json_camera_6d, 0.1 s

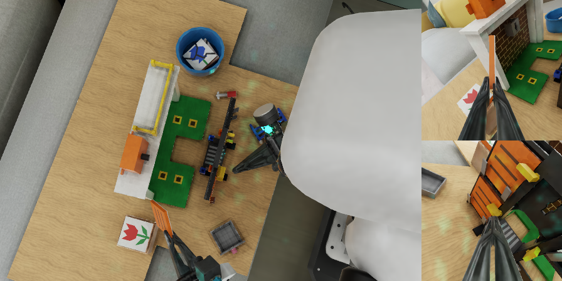R 55 51 875, -87 46 17, -49 -80 -34, 0. L -64 159 787, -51 -81 30, 83 -37 43, 5. Camera 955, 0 -18 -98
{"right": {"position": [0.055, 0.051, 0.875], "rotation": [0.020, 0.383, -0.923, -0.495, -0.799, -0.342], "gripper": 0.000}, "left": {"position": [-0.064, 0.159, 0.787], "rotation": [0.234, -0.464, -0.854, 0.826, -0.368, 0.427], "gripper": 0.005}}

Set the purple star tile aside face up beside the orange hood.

{"right": {"position": [0.054, 0.051, 0.875], "rotation": [0.018, 0.384, -0.923, -0.495, -0.799, -0.342], "gripper": 0.000}, "left": {"position": [-0.059, 0.153, 0.781], "rotation": [0.090, -0.416, -0.905, 0.859, -0.428, 0.282], "gripper": 0.000}}
